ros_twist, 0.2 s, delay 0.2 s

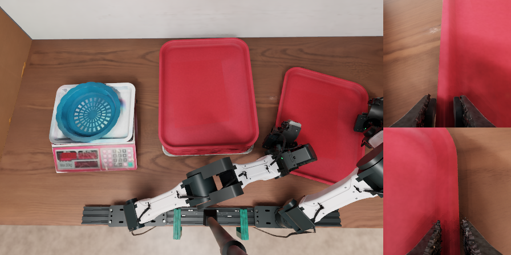R 371 -611 27, 65 -34 -68, -25 -94 24, 14. L 311 -254 48, 84 -14 -52, -27 -95 -18, 14. Camera 32 45 916, 31 2 -95, 1 -100 -2

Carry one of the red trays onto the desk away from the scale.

right_twist: {linear: {x: -0.006, y: -0.006, z: 0.000}, angular: {x: 0.00, y: 0.00, z: 0.00}}
right_gripper: {position: 0.000}
left_twist: {linear: {x: -0.002, y: 0.001, z: 0.001}, angular: {x: 0.01, y: 0.00, z: 0.01}}
left_gripper: {position: 0.000}
